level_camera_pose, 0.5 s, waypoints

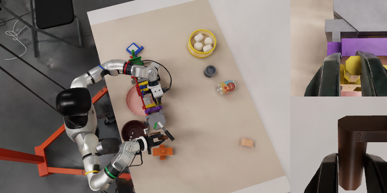R 77 1139 166, 85 42 31, -24 -22 95, 18. L 64 1242 358, 22 67 -71, -96 0 -29, 12. Camera 1413, 0 95 30, 100 0 0
R519785291585542531476478595018 L516811339522567429404500471012

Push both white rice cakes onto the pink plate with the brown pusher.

R508805273555583513501484599000 L516808338522566428404500472023
